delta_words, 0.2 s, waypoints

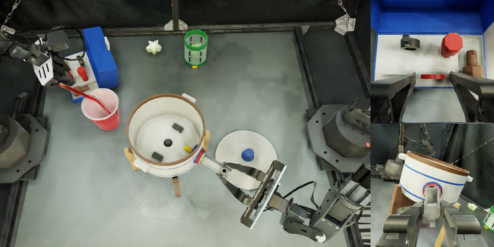R 83 620 192, -85 0 53, 50 -32 80, 22. L -364 750 540, 47 86 20, 40 -1 -92, 47. Camera 778, 0 90 44, 100 0 0

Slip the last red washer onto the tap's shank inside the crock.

R left 1 down 1 near 1 tipaway 0 close 22 L near 1 tipaway 0 close 42
